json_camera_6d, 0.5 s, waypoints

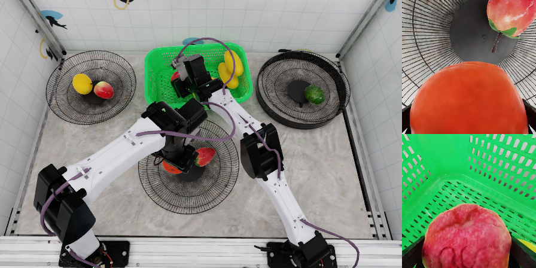R -79 -201 987, -48 -29 83, 79 -55 26, 61. L -74 77 764, -1 43 90, 87 45 -20, 74. Camera 857, 0 -42 -91
{"right": {"position": [-0.079, -0.201, 0.987], "rotation": [-0.384, -0.780, -0.494, 0.789, -0.555, 0.263], "gripper": 0.061}, "left": {"position": [-0.074, 0.077, 0.764], "rotation": [0.493, -0.784, 0.376, 0.870, 0.452, -0.199], "gripper": 0.074}}

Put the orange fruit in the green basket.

{"right": {"position": [-0.082, -0.204, 0.985], "rotation": [-0.374, -0.775, -0.509, 0.784, -0.558, 0.272], "gripper": 0.020}, "left": {"position": [-0.074, 0.077, 0.764], "rotation": [0.495, -0.783, 0.376, 0.869, 0.453, -0.200], "gripper": 0.034}}
